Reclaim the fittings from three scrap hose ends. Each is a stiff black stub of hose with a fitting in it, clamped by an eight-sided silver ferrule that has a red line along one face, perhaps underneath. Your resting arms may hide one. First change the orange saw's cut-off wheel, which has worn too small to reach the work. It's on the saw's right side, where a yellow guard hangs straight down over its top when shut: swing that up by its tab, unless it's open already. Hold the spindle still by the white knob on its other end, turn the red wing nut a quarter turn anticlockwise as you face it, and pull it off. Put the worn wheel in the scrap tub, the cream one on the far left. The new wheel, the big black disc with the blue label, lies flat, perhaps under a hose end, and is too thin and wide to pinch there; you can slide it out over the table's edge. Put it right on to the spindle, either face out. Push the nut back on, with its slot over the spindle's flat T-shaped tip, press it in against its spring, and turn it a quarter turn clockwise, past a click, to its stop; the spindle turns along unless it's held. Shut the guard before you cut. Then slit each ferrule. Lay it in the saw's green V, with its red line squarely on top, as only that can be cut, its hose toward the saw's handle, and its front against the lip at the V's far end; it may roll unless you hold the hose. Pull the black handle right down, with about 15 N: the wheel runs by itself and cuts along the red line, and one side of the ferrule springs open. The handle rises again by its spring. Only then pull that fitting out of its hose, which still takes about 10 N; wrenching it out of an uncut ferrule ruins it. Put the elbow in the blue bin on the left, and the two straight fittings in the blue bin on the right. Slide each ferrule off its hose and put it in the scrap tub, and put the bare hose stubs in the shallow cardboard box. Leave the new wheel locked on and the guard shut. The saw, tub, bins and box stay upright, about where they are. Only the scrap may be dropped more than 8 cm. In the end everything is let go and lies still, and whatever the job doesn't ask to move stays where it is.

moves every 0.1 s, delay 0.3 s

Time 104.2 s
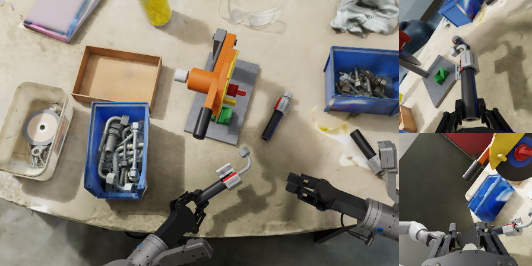C570 R540718303408495540521578559031e623687209 L501757306564526572544565438025e392709228

R491506503497502505500 L502464496528508507490
R501499502 L506478495516505503490
L504490497505502500490e501502496
L504494497e501504495
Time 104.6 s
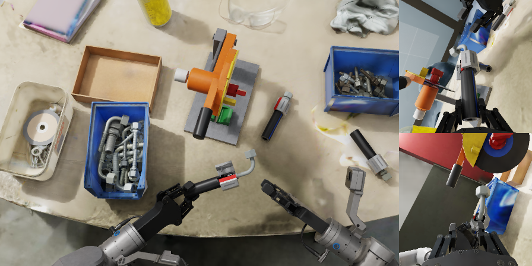C570 R531730305418481555508590543031e611704204 L497741306577506564528587459025e384699230

L504494497
L505494497
L506493497
L506493498
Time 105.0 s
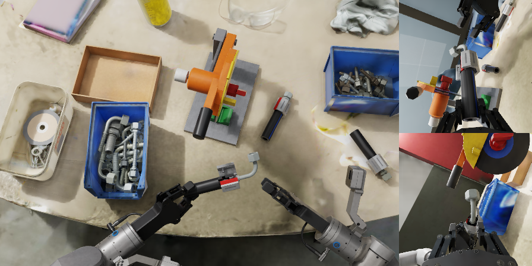C570 R531730306418481555508590543031e611704204 L497738306578503562524591466025e384698229

L505493498
L505493498
L505493498
L505494498
L505494498
L504493498
L504493497
L505493497
L505493497
L505493498
L505493498
L505493497
L505493497
L505493497
L505493498
L505493498
L503495498
L503495498
R499504502499501500500 L503495498
